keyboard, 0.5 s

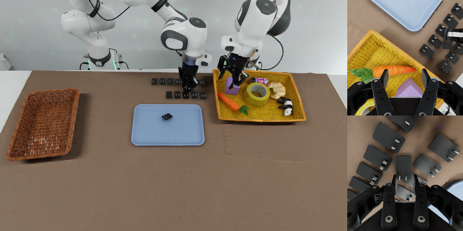R 83 839 776, -6 100 -5, 56 0 -83, 32. L 244 715 695, -17 98 -3, -61 -8 79, 63. Camera 868, 2 81 58, 100 -2 0

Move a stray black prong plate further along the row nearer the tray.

L> x1
